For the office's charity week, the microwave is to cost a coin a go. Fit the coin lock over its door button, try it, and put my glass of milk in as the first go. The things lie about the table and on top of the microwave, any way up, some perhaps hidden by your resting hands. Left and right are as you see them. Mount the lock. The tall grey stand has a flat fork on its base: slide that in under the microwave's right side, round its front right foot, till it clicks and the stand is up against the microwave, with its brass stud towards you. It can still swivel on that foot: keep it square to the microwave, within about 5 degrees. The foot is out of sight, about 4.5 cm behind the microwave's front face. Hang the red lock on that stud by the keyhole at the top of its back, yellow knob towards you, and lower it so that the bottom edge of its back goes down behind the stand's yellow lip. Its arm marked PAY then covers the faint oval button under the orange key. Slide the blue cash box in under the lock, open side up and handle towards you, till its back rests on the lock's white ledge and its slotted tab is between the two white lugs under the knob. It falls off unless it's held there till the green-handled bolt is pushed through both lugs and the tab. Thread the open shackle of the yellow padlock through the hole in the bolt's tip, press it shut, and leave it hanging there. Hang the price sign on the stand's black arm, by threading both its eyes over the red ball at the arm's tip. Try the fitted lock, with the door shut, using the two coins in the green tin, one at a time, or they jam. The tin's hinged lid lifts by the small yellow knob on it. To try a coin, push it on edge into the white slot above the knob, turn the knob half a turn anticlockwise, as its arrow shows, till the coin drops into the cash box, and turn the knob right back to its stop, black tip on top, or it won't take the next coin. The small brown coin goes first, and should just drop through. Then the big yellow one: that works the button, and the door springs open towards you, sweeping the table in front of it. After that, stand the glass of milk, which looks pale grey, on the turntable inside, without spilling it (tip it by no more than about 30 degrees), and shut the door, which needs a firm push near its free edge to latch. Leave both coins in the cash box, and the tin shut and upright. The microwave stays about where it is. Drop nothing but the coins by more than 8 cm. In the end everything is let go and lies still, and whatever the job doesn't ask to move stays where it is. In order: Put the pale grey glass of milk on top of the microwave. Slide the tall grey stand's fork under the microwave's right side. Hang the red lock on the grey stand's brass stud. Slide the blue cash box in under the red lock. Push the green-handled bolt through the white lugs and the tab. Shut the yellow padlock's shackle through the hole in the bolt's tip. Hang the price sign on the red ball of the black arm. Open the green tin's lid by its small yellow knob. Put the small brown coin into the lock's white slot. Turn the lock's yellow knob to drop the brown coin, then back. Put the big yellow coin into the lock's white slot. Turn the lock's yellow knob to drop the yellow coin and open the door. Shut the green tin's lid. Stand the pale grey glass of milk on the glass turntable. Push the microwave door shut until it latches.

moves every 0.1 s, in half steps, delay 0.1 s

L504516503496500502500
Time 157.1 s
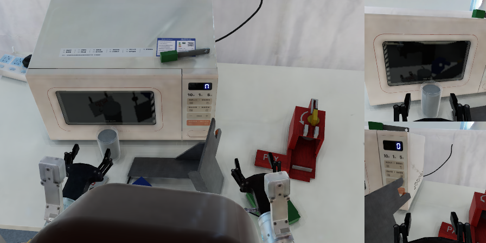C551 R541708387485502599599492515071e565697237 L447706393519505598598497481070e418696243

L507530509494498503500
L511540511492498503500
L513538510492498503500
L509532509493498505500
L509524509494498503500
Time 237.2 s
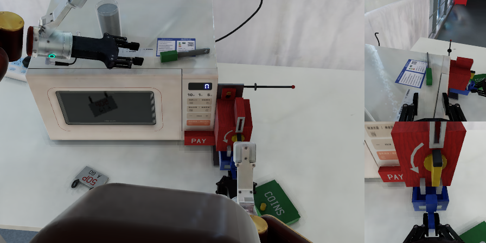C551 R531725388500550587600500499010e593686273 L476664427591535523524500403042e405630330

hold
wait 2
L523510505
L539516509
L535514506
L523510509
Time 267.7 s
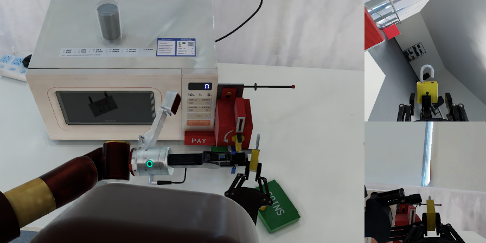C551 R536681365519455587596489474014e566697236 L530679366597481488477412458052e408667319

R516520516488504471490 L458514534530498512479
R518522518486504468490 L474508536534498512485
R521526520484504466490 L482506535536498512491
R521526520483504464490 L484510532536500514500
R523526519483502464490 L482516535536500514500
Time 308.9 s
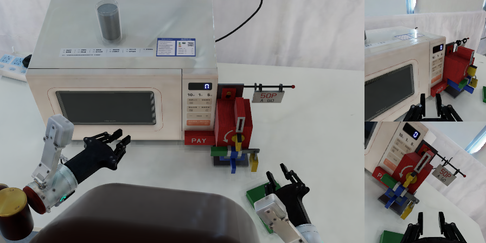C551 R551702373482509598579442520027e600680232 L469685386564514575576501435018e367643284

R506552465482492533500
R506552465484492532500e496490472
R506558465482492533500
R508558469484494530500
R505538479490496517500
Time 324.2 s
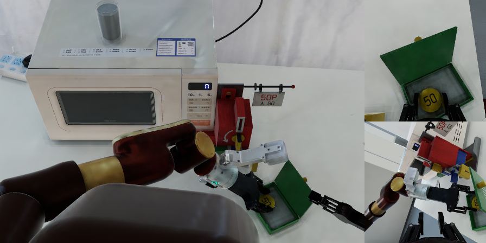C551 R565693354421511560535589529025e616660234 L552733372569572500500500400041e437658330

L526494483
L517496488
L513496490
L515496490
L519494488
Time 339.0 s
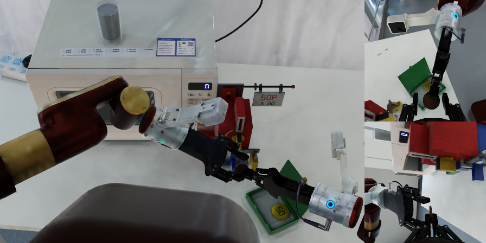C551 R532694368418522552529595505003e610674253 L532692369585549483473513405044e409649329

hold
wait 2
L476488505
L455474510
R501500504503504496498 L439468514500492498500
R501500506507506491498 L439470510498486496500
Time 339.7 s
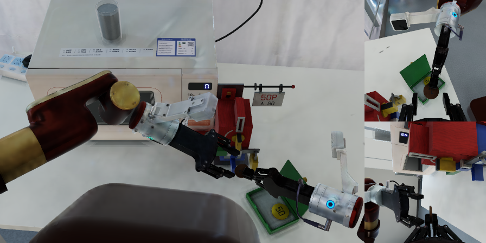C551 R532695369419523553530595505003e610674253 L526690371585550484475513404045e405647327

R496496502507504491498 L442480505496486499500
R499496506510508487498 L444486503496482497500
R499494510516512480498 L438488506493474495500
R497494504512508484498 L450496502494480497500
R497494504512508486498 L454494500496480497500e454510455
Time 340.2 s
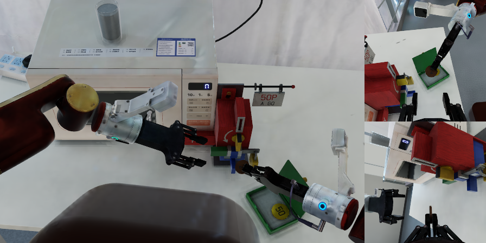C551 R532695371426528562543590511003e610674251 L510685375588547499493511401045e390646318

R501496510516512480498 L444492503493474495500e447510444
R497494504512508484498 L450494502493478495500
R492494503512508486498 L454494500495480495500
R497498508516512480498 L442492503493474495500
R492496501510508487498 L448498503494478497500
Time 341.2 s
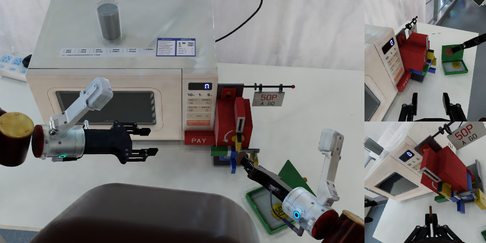C551 R533694376450530581572567519003e607676247 L483682379585543532534502406045e371643295

R491492509519514477498 L472498502498488498500
R489492509519514477498 L497500494
R491494511519514475498 L505500493
R489492511519514475498 L505500495
R489494511519514475498 L503500496
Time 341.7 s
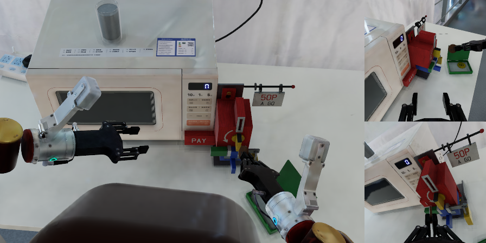C551 R533693379470525592588544517003e603681249 L479681380583542537541501409045e369641291

R489496511519514477498 L503500496
R494496513517514478498 L503500496
R494498513517514476498 L503500496
R494496513519516475498 L503500496
R492498513519514475498 L503500496
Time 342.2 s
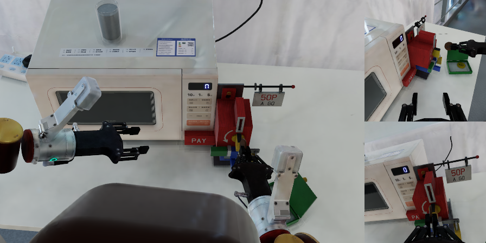C551 R533691383488513599598519509003e596687252 L479682380583542537541501409045e369641291

R492498513517514478498
R496498513517514478498
R494500515510508487498
R496502517
R500496518
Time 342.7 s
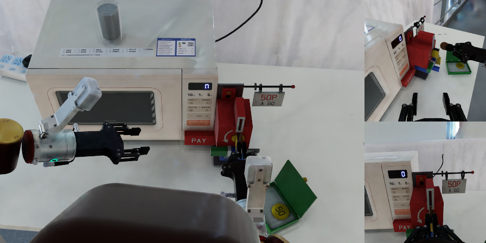C551 R532691386500501600600502500003e590691256 L479682380583542537540501408045e369641291

R500498518502500498498
R500498518
R500496518
R499496510
R501498506
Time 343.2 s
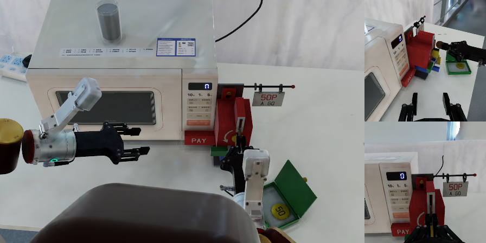C551 R532691390500500600600501500003e588691259 L479682379583542537540501408045e369641291

R500498502
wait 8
R501500504
R501500508
R503502512
R503502512
R502502512
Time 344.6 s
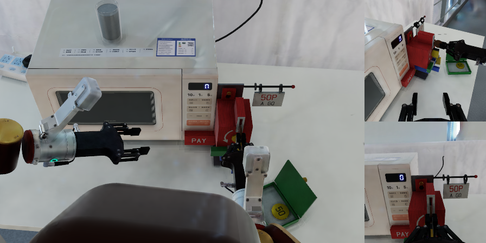C551 R532691391500500600600501500003e588691260 L479681379583542537540501408045e369641291

R502500512
R502502514
R500502516
R500500514
R502500514
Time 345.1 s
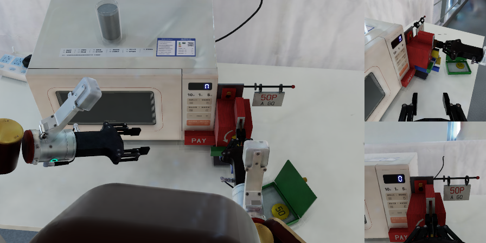C551 R532691395500500600600501500003e587691263 L479681379583542537540501408045e369641291

R502500514
R502502514
R499500508
hold
hold
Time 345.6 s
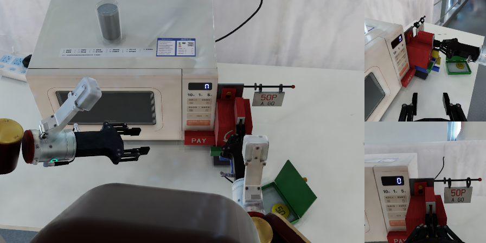C551 R532691397500500600600501500003e586692264 L479681379583542537540501408045e369641291

hold
hold
R502502500500502498514
R502502500500502498509
R500502500500500500506
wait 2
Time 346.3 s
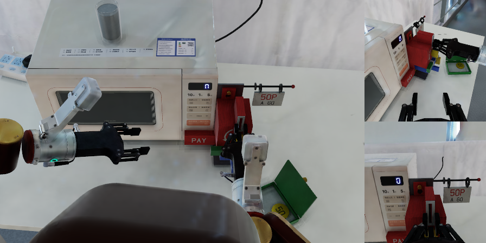C551 R533691397501500600600500499012e586692264 L479681379583542537540501408045e369641291

hold
R499502474
R497502448500500502500
R498508452500500518500
R498514470498500533500
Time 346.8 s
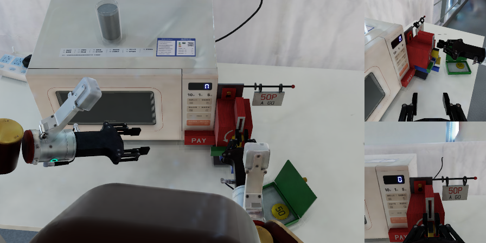C551 R532690392501499600600503499011e587692261 L479681379583542537540501408045e369641291

R500514484498500534509
R498510488501500536509
R501512490501500536512
R503516492499500536507
R503514492499500536510
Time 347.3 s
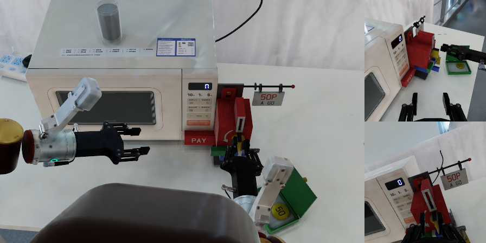C551 R532693388500499600594535500023e584693255 L479681379583542537540501408045e369641291

R501514492499502536507
R501514492499502536510
R501514492501500536506
R503512492501500536509
R503514492498500534506e472508473
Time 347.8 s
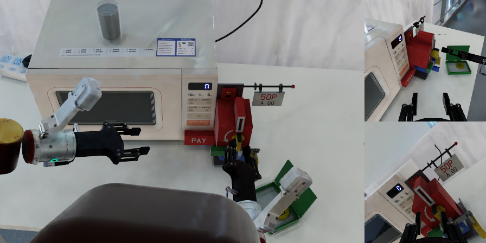C551 R532695387500499600576564501036e580695250 L479681379583542537540501408045e369641291

R501512492499502536510e472508473
R503514492499502538507
R501514492501500536510
R505514491500500534506
R503514492498502534509
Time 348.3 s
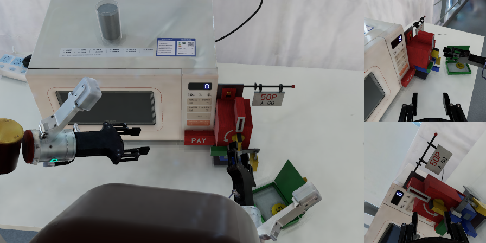C551 R532697385500499600551586501049e574697245 L479681379583542537540501408045e369641291

R503514492499502536506
R501512492499500536500
R503514492499500536500
R501512492501500536500
R501514492500502534500
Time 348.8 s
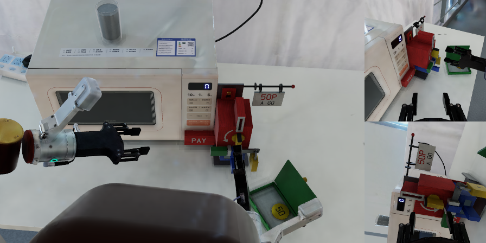C551 R532700384500499600523597501056e570697241 L479681379583542537540501408045e369641291

R503514492498502529500e471502479
R501510494499500524500
R503504496500500512500
R502504498
hold
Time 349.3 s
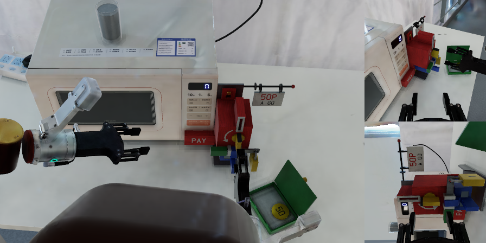C551 R532702383500499600500600501056e565698238 L479681379583542537540501408045e369641291

hold
hold
R502502512
R501502526
R503498524
R503496522
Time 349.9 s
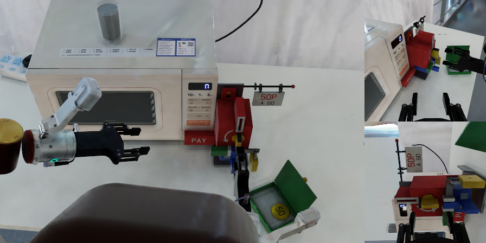C551 R532702385500500600500600500056e564698240 L479681379583542537540501408045e369641291

R501500522
R501500522
R500498516
R502498514e510500517
R500500516e512500519
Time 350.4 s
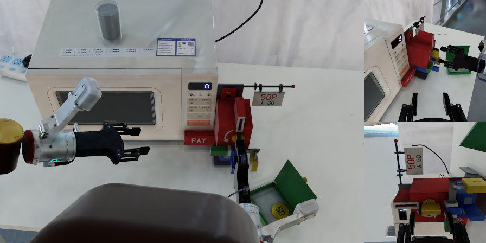C551 R532702389501500600500600500056e564699244 L479681379583542537540501408045e369641291

R498500516
R498498516
R499498510
R499498504500498502460
R498502500500498502460
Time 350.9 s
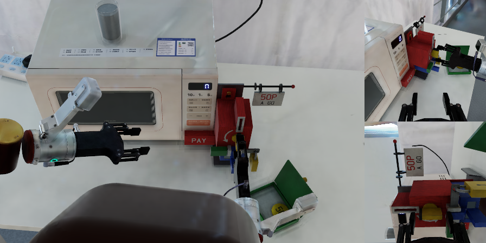C551 R532702392500500600500600500050e565699247 L479681379583542537540501408045e369641291

R502500500500500500460
R502502500500500500460
R502502500500500500460
R502502500500500500460
R502502500501502474490
R502502500499502448490
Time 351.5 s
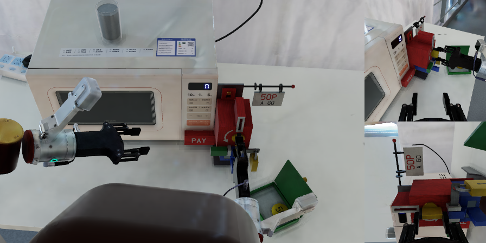C551 R532702392500499600503600501042e566699248 L479681379583542537540501408045e369641291

R502500502498500440490
R500500502499500442490
R500500502501500441490
R498500502501500441490
R498500502500500439490
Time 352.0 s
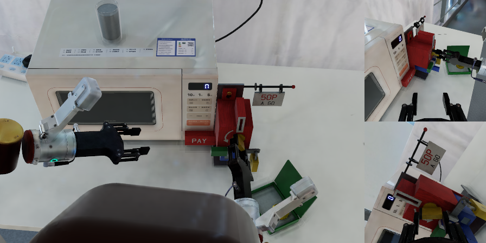C551 R532702392500499600554584500042e575697252 L479681379583542537540501408045e369641291

R498498502498500440490
R498498502499500442490
R498498500501500441490
R498500500501500441490
R498498502501500441490e516492512
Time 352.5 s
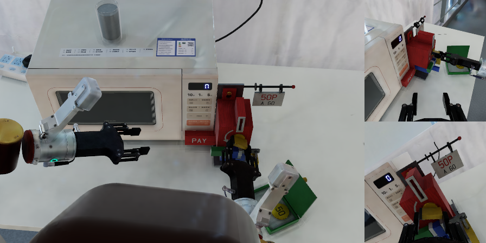C551 R532702392501500600590543499042e582694257 L479681379583542537540501408045e369641291

R498498502498498440490e516492512
R498498500499500442490
R498498500501500441490
R496498501501500441490
R496498501500500439490
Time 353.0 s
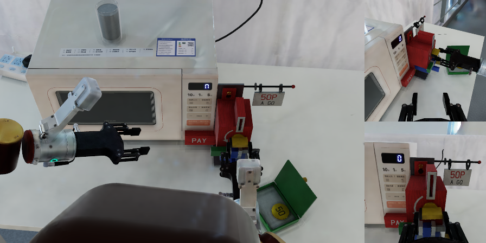C551 R533702392501500600599489499042e586692261 L479681379583542537540501408045e369641291

R496498501500498439490
R496498501499498442490
R496498501499500442490
R494498501501500441490
R494498501500498439490
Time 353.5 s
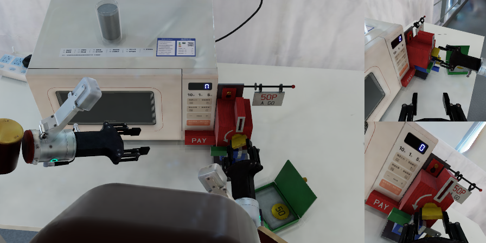C551 R533702392502499600579439498042e591688267 L479681379583542537540501408045e369641291

R494500501498498440490
R494500501499498442490e511486525
R494500501499498442490e509484527
R496500501499500442490
R494500501499500442490
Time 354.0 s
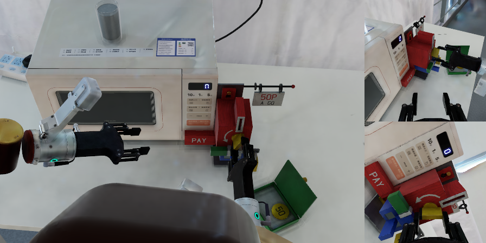C551 R533702392502499600535406499042e595684274 L479681379583542537540501408045e369641291

R494500501500498439490
R494500501500498466490
R494502501499498490490
R496502501
R496502501
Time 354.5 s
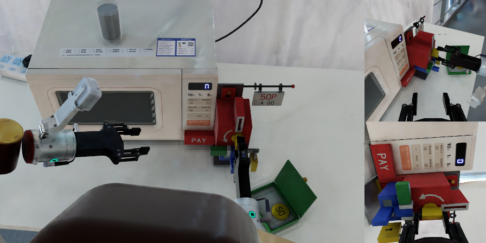C551 R533702392502499600504400499042e597680280 L479681379583542537540501408045e369641291

R496502501501498538490
R496502501500498577490
R498504498499500591490
R496504497499500591490
R496504497499498591490
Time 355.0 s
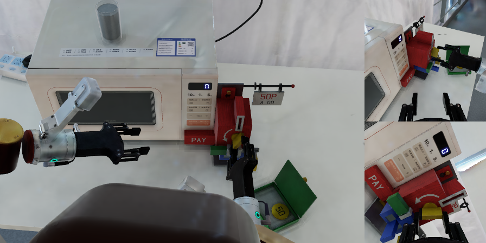C551 R533702393501499600552415499042e593686271 L479681379583542537540501408045e369641291

R496502497499498591490e461534445
R498502496499500589490e457534447
R498502496499500591490
R498502496501500591490
R498500496501500589490
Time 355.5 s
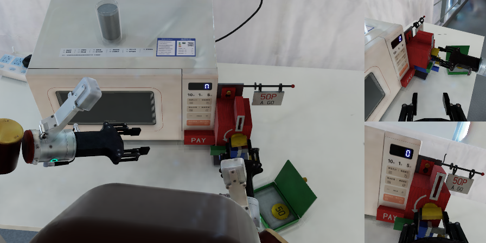C551 R532702393501500600598481499042e584693260 L479681379583542537540501408045e369641291

R498500498501500587490
R500500498501500589490
R500500498501500589490
R500500498501500589490
R500500498501500587490e443514467
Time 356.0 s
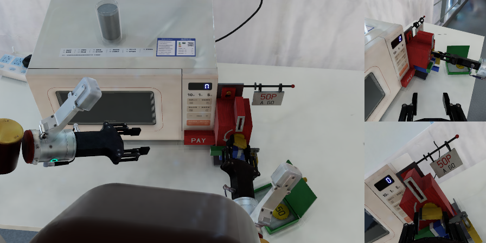C551 R532702393500500600585553500042e576697253 L479681379583542537540501408045e369641291

R500500498499500587490e441512467
R502500498499500589490
R502500498501500589490
R502502498500500566490
R502502498500500546490
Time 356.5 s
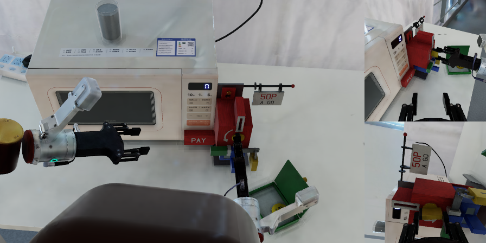C551 R532702393499499600514599501042e562699246 L479681379583542537540501408045e369641291

R500502498499502524515
R500502498499502506515e506500503
R500502500500500500514e515500504
R498496502500498498505
R498496500
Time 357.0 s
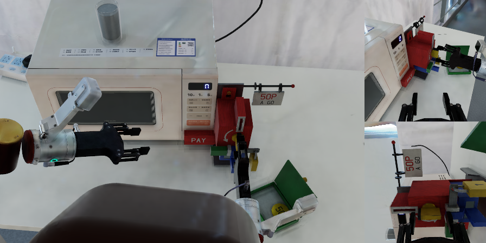C551 R533702392500499600499600501055e560699245 L479681379583542537540501408045e369641291

R498496500
hold
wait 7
R499500474 L522510497498502502500
R500500450 L543522492499504504500
R513504444501490496500 L559530490499506508500
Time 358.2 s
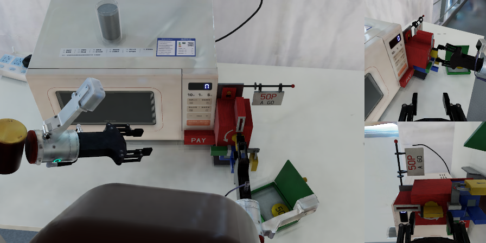C551 R532701390500499600499600501056e562699243 L482683379583543536540500408045e370642293

R526500454501480492500 L563532490497506508500
R538498463501482490500 L561526490499508506500
R536494467501480490491 L558530493499506508500
R534496469501478490491 L560532492499506508500
R541494473502480488493 L561530490499508508500
